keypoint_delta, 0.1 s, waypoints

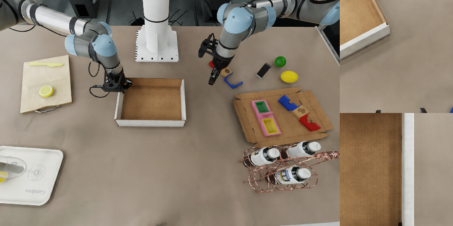R -212 764 491, 0 100 0, -100 0 -1, 10. L 240 646 498, 0 100 0, 44 -1 90, 55. Camera 799, 5 90 43, 100 -5 0

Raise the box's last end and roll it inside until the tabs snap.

R450500505490500500510500500 L524498503481501509519499487
